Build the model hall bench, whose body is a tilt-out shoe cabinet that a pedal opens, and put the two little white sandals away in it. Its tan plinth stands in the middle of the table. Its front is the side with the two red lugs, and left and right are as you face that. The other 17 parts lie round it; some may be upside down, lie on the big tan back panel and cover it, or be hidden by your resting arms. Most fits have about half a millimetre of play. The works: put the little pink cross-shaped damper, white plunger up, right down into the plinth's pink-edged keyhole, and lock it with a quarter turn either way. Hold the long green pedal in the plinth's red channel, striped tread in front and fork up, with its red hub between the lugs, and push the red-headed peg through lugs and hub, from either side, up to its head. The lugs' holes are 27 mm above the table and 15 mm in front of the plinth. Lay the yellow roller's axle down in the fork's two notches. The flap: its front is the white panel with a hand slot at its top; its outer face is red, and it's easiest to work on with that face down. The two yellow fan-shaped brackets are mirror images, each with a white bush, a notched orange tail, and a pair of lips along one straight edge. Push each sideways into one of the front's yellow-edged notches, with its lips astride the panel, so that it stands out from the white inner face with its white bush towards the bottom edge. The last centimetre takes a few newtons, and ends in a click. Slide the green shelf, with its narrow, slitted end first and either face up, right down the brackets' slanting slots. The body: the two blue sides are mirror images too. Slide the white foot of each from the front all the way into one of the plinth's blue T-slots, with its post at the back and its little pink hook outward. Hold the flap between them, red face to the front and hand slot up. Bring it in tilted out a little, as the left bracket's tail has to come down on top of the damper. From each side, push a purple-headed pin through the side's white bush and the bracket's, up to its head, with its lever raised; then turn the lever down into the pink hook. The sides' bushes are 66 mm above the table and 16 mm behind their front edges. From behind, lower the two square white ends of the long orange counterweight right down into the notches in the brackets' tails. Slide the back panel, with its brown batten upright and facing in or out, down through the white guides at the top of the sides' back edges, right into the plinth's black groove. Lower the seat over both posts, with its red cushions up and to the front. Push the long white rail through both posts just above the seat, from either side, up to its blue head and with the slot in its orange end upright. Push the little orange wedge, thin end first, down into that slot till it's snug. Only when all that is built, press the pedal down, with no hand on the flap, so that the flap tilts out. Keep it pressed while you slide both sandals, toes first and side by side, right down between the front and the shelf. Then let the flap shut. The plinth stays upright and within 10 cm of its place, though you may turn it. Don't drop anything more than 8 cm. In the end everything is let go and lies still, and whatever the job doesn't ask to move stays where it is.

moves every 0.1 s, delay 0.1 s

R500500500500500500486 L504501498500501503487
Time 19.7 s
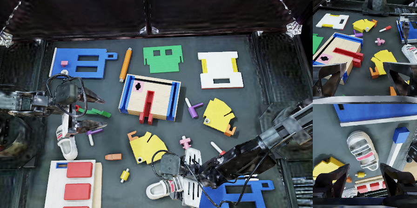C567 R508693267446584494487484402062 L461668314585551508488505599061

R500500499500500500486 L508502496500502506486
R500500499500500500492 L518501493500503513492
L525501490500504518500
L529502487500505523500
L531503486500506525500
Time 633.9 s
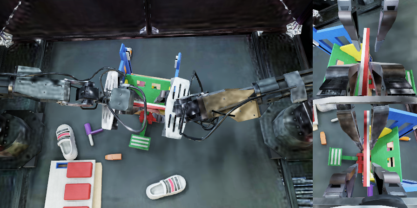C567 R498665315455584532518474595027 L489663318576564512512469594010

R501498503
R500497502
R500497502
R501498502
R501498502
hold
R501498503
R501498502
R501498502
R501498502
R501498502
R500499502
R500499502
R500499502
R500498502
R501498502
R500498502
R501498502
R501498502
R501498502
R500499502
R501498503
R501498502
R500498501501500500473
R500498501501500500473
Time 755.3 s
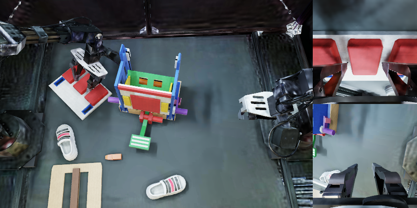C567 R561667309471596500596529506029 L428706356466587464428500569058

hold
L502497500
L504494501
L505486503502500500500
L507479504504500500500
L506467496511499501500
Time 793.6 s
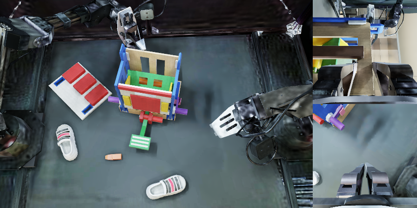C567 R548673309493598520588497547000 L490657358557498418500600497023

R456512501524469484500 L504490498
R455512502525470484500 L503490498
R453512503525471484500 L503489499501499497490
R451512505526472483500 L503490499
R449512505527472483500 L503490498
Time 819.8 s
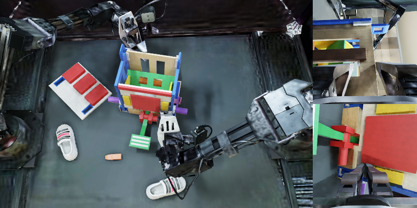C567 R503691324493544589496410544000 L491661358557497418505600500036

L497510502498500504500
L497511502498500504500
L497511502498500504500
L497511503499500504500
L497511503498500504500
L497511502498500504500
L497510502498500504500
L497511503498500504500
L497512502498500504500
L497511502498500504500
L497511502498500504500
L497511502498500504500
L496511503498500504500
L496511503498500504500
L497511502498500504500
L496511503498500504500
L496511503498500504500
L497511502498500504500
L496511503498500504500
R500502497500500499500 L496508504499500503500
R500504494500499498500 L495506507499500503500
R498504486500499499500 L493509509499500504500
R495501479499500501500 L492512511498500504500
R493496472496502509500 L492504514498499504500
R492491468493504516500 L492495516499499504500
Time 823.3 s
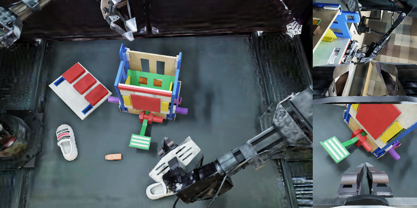C567 R505687296485572568580469551000 L483631354559530425473595516036

R500489460478522526500 L448528531517469527500
R500489458477522525500 L444544534517470527500
R501489459477524523500 L442561532516476529500
R501489457476525523500 L441572528514482531500
R501490457476526521500 L446584517510494534500
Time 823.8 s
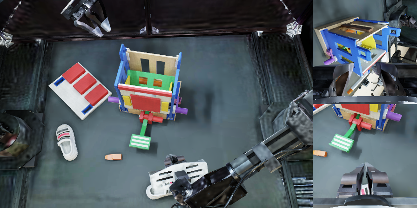C567 R507685284481583553597509522000 L464639362564566461438575523036

R502491457476527519500 L450590509506503535500
R501491457476529518500 L454590499502512536500
R502491457476529516500 L458590492499519537500
R502495456477530514500 L461582491497524537500
R502498455477530512500 L464574491496526536500
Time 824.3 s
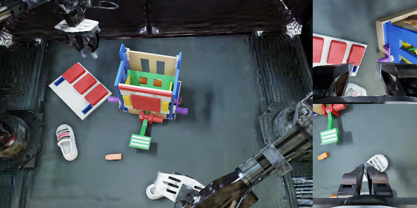C567 R510686269480592533587532464000 L444674364519592466414532540036

R502501456477531510500 L466565492495525534500
R502501456478532509500 L467556494495524532500
R502505459479533507500 L474541498497518525500
R502509459480534505500 L479529500498512519500
R502513462481534502500 L484517504500505512500
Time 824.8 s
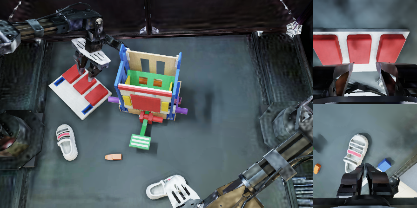C567 R513688255482597516550523417000 L434696358469587462427504569036

R501515465483534501500 L487510505501501508500
R498517473485533499500 L488507504501499506500
R496517479487532499500 L490507505501498505500
R494512485490524499500 L490507504500498505500
R494507489493516500500 L490507504500498505500
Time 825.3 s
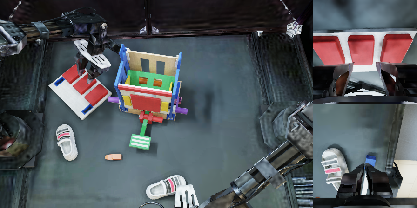C567 R515697246490599504501504400000 L433697358464586463430502571036

R494499490495508502500 L490507504501498505500
R494493489496503503500 L491507504500498505500
R494493489497501503500 L490507504500498505500
R494492490497501503500 L490507505501498505500
R494493492498501503500 L490507505501498505500
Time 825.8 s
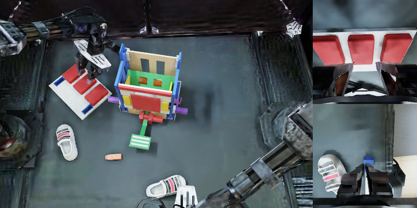C567 R515699245491600502491501400000 L433697358464586463430502571036

R495493492497500503500 L490507504501498505500
R495494492497500503500 L490507504501499505500
R495494491498500502500 L490507504501499505500
R495493492498500503500 L490507504500498505500
R495494492497500503500 L490507504500498505500
R496495492497500502500 L491507504500498505500
R496495492498500502500 L491507504500498505500
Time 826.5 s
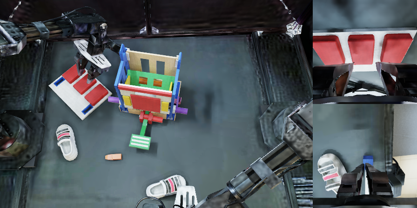C567 R515698245491600502491501400000 L433697358464586463430502571036

R496495493498500502500 L490507504501499505500
R496494493498500503500 L490508504501498505500
R495494492498500503500 L490508505501498505500
R496494492498500502500 L491507504501498504500
R496495492498500502500 L490507503500499505500
R496494491497500503500 L490507504500499505500
R496494491497500503500 L490507504500498505500
R495494492497500503500 L490508504501498505500
R496494492498500502500 L490508504501498505500
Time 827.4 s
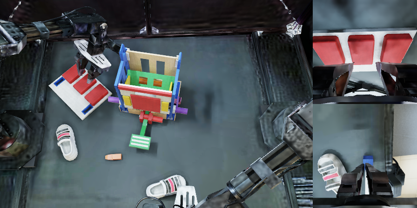C567 R515698245491600502491501400000 L433697358464586463430502571036

R496495492498500502500 L490508504501498505500
R495495492498500502500 L490507504500499505500
R496495491497500503500 L490508504500498505500
R495494492497500503500 L490508504501498505500
R495495492498500502500 L490507504501498505500
R497495493 L490507504501498505500
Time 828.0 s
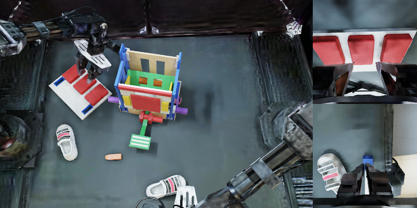C567 R514698245490600502491501400000 L433697358464586463430502571036

R496495492498500502500 L489507504500498505500
R496495491497500503500 L490507504501498505500
R495495492497500503500 L490507503500498505500
R496497488497500502540 L487505506502497505522
R498500485498500502540 L485503509503496505522
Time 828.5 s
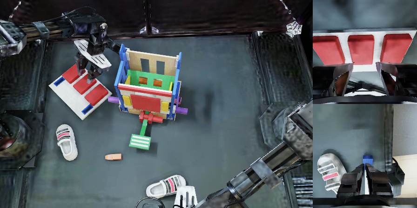C567 R514698245490600502491501400005 L433697358464586463430502571041

R496499486498499502533 L482510506502497505513
R497497487498499502513 L481515503501497506500
R496495489497499503500 L478522498501497506500
R497496490497499503500 L476527495501497506500
R498502491498499502500 L477527494500497506500
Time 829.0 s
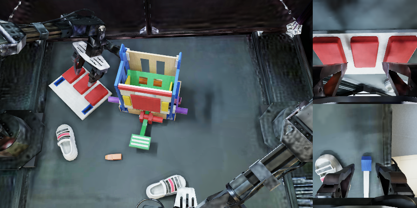C567 R514699244491600502491501400043 L431701358464586464429500571058

R500509493 L478524495500497505500
R499516495 L480519497500498506500
R497518496499500501500 L482515499500498506500
R495516496 L483512499500498506500
R495514497 L485511499499498506500
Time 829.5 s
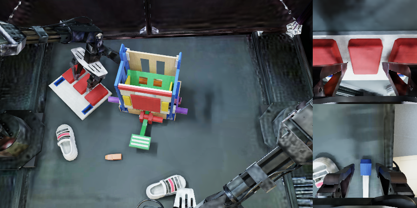C567 R514704243491600501491501400043 L428706356465587464429500571058

R495511495 L487509499499499506500
R495509496 L488508499499499506500
R497507496 L489508499499499505500
R497505496 L488508499499499505500
R497504496 L488509500499499506500
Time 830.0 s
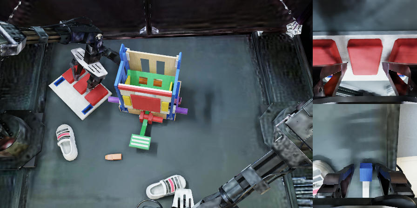C567 R514709244491600502491501400043 L428706356465587464429500570058

R495499496 L487509500499499506500
R495495496498501503500 L487508501500499506500
R495493495498501503500 L488508500500499505500
R495495496498501502500 L488508501500499505500
R496494495498500502500 L488508500500499506500
R496494495498500502500 L487508500499499506500
R496494495498501502500 L487508500500499506500
R495494495498501503500 L488507500500499505500
R496494495498500502500 L487508500500499506500
R496494495498500502500 L488508500500499505500
R495494495498501502500 L488508500500499506500
R495494494498501503500 L488507500499499505500
R496494495498500502500 L487508500499499506500
R496494495498500502500 L488508501500499506500
R495494495498500503500 L488508500500499506500
R495494495498501503500 L488508500499499506500
R496494495498500502500 L488508500500499505500
R496494495498500502500 L488507501500499505500
R496494495498500502500 L488508501500499505500
R496495495498500502500 L487508500499499506500
R495493495498501503500 L488508500499499506500
R495494495498501503500 L488507500500499505500
R495494494498500503500 L488508501500499505500
R495494495498500502500 L488507501500499505500
R496494495498500502500 L488507500500499506500
R496494495498500502500 L488507500500499505500
R495494495498501502500 L488508500500499505500
R495494495498500503500 L488508500500499505500
R496495494498500502500 L488507500500499505460
R496495494498500502500 L488508500500499505460
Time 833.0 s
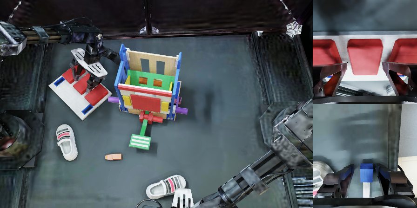C567 R514710244491600502491501400043 L428706356465586464429500571053

R496495495498501502500 L488507500499499506460
R495494495498501503500 L488507500500499506460
R496495494498500502500 L488507500500499506460
R496494494498500502500 L488507500500499505490
R496495495498500502500 L488508500500499505490
R495495494498501503500 L488507500500499505490
R496495494498500502500 L487507501500499506490
R496495494498500502500 L488507500500499506490
R496495494498500502500 L488507501500498505490
R496495494498500503500 L488507501500499505490
R495495494497501503500 L487508500500499506490
R496495494498500502500 L487507500500499506490
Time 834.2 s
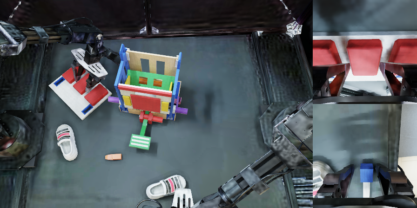C567 R513710244490600502491501400043 L428706356465586464429500571047

R496495495498500502500 L488508500500499505490
R497495495 L487507501499499505490
R496495494498500502500 L488507500500499506490
R495495495498501502500 L488507501500499506490
R496495494498501502500 L488507500500499505490
R496495494498500502500 L488507501500499505490
R496495495 L487508501500499506490
R496495495498500502500 L487508500499499506490
R496495495498500502500 L487507500499499506490
R496495495 L488507501500499505490
R496495495498500502500 L488507501500499505490
R496495495498500502500 L488508501500499505490
R496495494498500502500 L487507501500499505490
R496495495498501502460 L487508500500499506490
R496495495498501502460 L488507500500499506490
R496495495498500502471 L487508500499498506490
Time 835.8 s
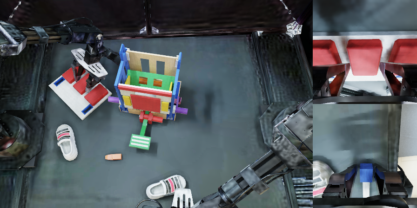C567 R513710244490600502491501400027 L428706356465586464429500571047

R496495495498500502478 L488507501500498505490
R496495494498500502478 L488507501500499505490
R496495494498500502478 L488507501500499505490
R496495495498501502490 L488507500500499506490
R496495495498501502490 L487508500499499506490
R496495494498500502490 L488507501500499505490
R496495495498500502490 L487507500500498505490
R496495495498500502490 L488507500500499506490
R496495494498501502490 L488507500499499506490
R496495494498501502490 L488507501500499505490
R496495495498500502490 L488507501500498505490
R496495495498500502490 L488507501500498505490
R496495494498500502490 L488507500500499505490
R496495495498500502490 L488507500500499505490
R497495494498500502490 L488507500500499506490
R495495494498501503490 L487507500499499506490
R496495494498501502490 L488507500500499505490
R496495495 L488507500500499505490
R496495495 L487507501500498506490
R496495494498500502490 L488507501500499506490
R496494494498500502490 L488507501500499505490
R496495495498500502490 L488507501500498505490
R496495495498500502490 L487507500500498505490
R496495495498500502490 L488508500500499505490
R496495494498500502490 L488507501500499505490
R496495495498500502490 L487508500499499506490
R496495495498500502490 L488507501500498505490
R496495495498500502490 L488507501500499505490
R495488490497500503490 L489502501501498505490
R494481487496500504490 L490497501501498505490
R497471492497499503490 L491486503502499503490
R500461499498498502490 L494476504502501501490
R508451510498494502490 L496464504504506494490
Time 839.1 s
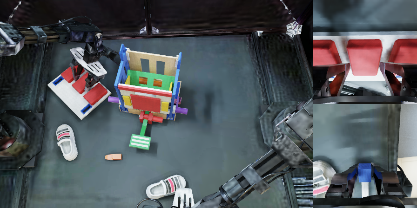C567 R514707244492600502491502400023 L428703356465587464429500571047

R514447519499491501490 L498456503506510489490
R524451529499490499490 L502449501509517483490
R530456535500490498490 L505448499510522481490
R533460538500490497490 L511449498512526482490
R535464540500490497490 L516450498514528483490
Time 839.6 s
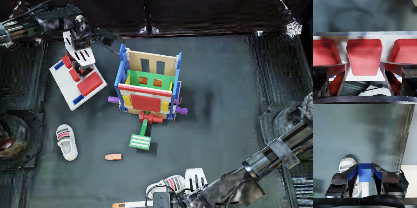C567 R525689257496600503507504400023 L433680356483597482452508587047

R536466541499492497490 L519454495514531485490
R537469542499493497490 L522457495514532487490
R537471543498493498490 L524459495515533490490
R537472543498494498490 L526461494515533492490
R536473543497496500490 L526464493515534496490
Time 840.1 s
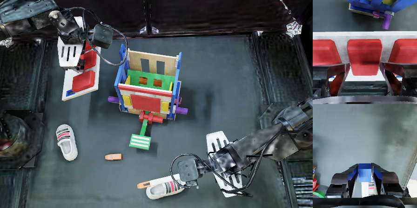C567 R541676278502600504521504402023 L444658351505600504505495600047

R536475543496498501490 L525466494516534498490
R536477545496501502490 L526472495517533502490
R536478545497503503490 L527476498517533505490
R534479544497507505490 L527481501518532508490
R533480543497509506490 L528485503519531511490
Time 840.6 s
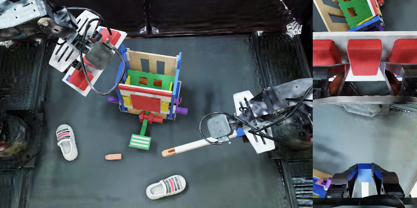C567 R556666298501600501523501403023 L455643345515597519555476580047

R531483542498513507490 L531490504520530514490
R528484540499516507490 L534492505520529516490
R523484537500517505490 L538498505519528518490
R519484536500519504490 L541501505519527519490
R514488532499518501490 L544509503517526519490
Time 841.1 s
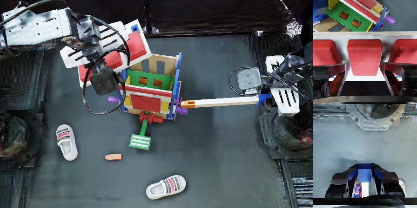C567 R572657319491600501501501400023 L470635343512592538594477526047

R510490531499517500490 L547513500515527519490
R504493523498513500490 L544519500511522516490
R500494516498509500490 L540521500508518514490
R498497508499504500490 L528518503505511510490
R497500503 L518515506504506507490
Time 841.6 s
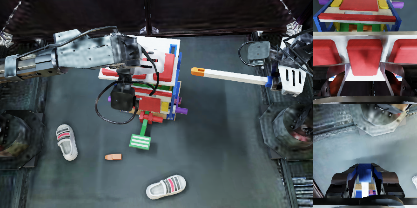C567 R579655329493600502479501402023 L488639339509588546599499483047

R495500501 L509512508503501504490
R494500501 L504509508503498502490
R494501501 L502509508503497502490
R494501501 L502509508503497502490
R494500502 L502508508503497502490
R495500501 L502508508503497502490
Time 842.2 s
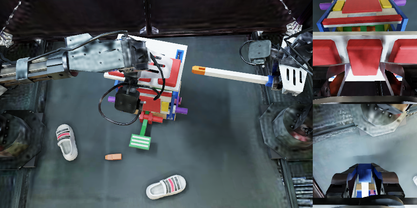C567 R579655330493600503478501402023 L491640339509588546597502478047

R495500501 L501509509503497502490
R495500501 L502509508503497502490
R495500501 L501509508503497502490
R495500501 L502509508503497502490
R496500501 L501509509503497502490
R495500501 L502509509503497502490
R495500501 L501509508502497502490
R495500501 L502509508503497502490
R495500501 L502509508503497502490
R495500501 L502508509503497502490
R495500501 L502509508503497502490
R495500501 L501509508502497502490
R495500501 L501509508502497502490
R495500501 L501509509503497502490
R495500501 L501509509503497502490
R495500501 L501508509503497502490
R495500501 L501509509503497502490
R495500500 L501509509503497502490
R495500501 L501509509503497502490
R495500500 L501508508502497502490
R495500501 L501508508502497502490
R495500501 L501506510504496500490
R495500500 L501505513505495499490
R495500501 L500507512505495499490
R495500501 L498509510504496500490
R495500501 L499511509504497502490
R495500501 L499508509503497502490
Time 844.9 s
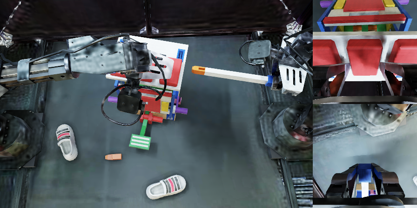C567 R579655330493600502478501402023 L492641339509587547598501479047

R495500501 L500508507503497502490
R495500501 L499508508503497502490
R495500501 L499508508503497502490
R495500501 L499508508503497502490
R495500501 L499507508503496502490
R495500501 L499507508503497502490
R495500500 L500508508503497502490
R496500501 L500508508503497502490
R495500501 L500507508503497501490
R495500501 L500508509503496501490
R495500501 L499508509503496502490
R496500501 L499508509503497502490
R495500501 L499508509503497502490
R495500500 L499508509503497502490
R495500501 L499508509503496502490
R495500501 L499508509503496502490
R495500500 L499508508503497502490
R495500501 L499507509503497502490
R495500501 L500508509503497502490
R495500501 L499508509503496502490
R495500501 L499508509503496502490
R495500501 L500508509503497502490
R495500501 L500507508503497502490
R495500501 L500507509503497501490
R495500501 L500507509503497501490
R495500501 L498505509503496500490
R495500501 L497503510504495499490
R495500501 L496505511504495499490
R496499501 L496506511504496499490
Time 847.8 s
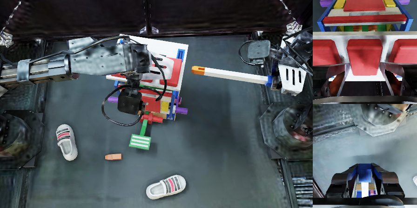C567 R579655330493600502479501402023 L492642339510587548598501479047

R496499500 L497508511504496500490
R496500500 L497509511504496500490
R496499501 L497509511504496500490
R496499501 L497510511504496500490
R496499501 L497509510503496501490
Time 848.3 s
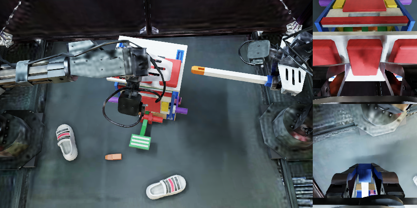C567 R579655330493600502479501402023 L492644339510587549598500480047

R497499500 L498507510503497501490
R497500500 L498508510503497501490
R497499500 L499509509503497502490
R496500501 L499508509503497502490
R496499501 L498507509503497502490
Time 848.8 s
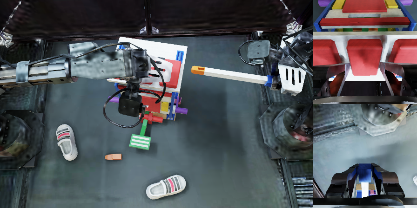C567 R579655330493600502479501402023 L492645339510586549598500480047

R497500501 L498508509503497502490
R497499500 L499508509503497502490
R497499500 L499508509503497502490
R496499500 L499507509503497502490
R497499500 L499508509503497502490
R497499500 L499507509503497501490
R497500500 L499508509503497501490
R497500500 L499507510503497502490
R496500500 L499507509503497502490
R497499500 L498507509503497501490
R497499500 L499507509503497501490
R497499500 L499507509503497501490
R496499501 L498506509503497502490
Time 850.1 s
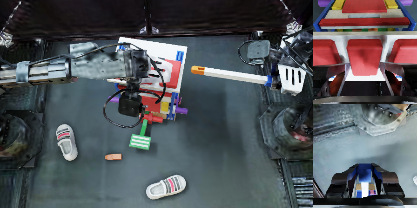C567 R579655330493600502479501402023 L492645339510586549598500480047

R496499500 L499506509503497501490
R497499500 L499507509503497501490
R497499501 L499506509503497501490
R497499500 L498506509503497502490
R497499500 L499506509503497501490
R497499500 L499506509503497501490
R497499501 L498506510503497501490
R497499500 L498507509503497502490
R497499500 L498506509503497502490
R496499501 L499506509503497501490
R496499500 L499506509503497501490
R497499500 L499507509503497501490
R496499500 L497506511503496501490
R496499500 L496506513503496500490
R497499500 L496510513503496500490
R497499500 L496513513503496500490
R497499500 L497516512503496501490
R497499500 L497517513503496501490
R497499500 L497515513503496501490
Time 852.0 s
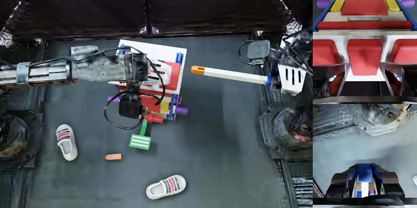C567 R579655330493600502479501402023 L492649340511586549598499480047

R497500500 L496514513503496501490
R496500500 L497513513503496501490
R497499500 L496512513503496501490
R496499500 L496510513503496501490
R497499500 L496509513503496501490
